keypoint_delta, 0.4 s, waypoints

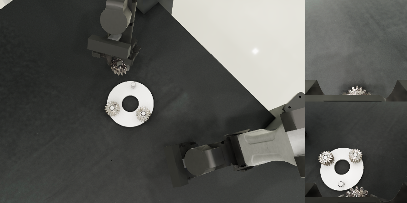R -90 752 256, -18 72 -67, -96 0 26, 47. L 69 821 -11, -68 72 -16, -23 0 97, 40. Camera 846, 0 98 20, 100 0 0

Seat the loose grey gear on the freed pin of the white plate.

R481535543476500504501500506 L499480497503499492494499517
